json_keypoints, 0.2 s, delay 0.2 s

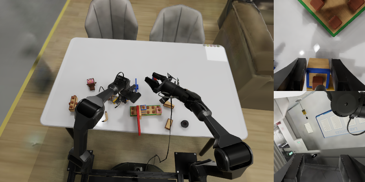R 356 -25 316, 57 82 -5, -74 53 41, 47. L 376 104 40, 9 -7 -99, -75 65 -11, 31. Camera -101 13 960, 51 4 -86, 7 -100 0
{"right": {"points": [288.6, -124.2, 321.9, 381.0, -43.1, 302.1, 331.9, -7.7, 329.6]}, "left": {"points": [366.0, 112.4, 159.5, 357.2, 121.0, 37.4, 395.4, 87.6, 43.0]}}

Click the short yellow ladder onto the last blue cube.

{"right": {"points": [288.6, -124.2, 321.9, 381.6, -43.5, 301.9, 331.3, -7.3, 329.9]}, "left": {"points": [360.4, 112.3, 147.5, 358.2, 116.0, 27.2, 372.9, 102.5, 28.1]}}
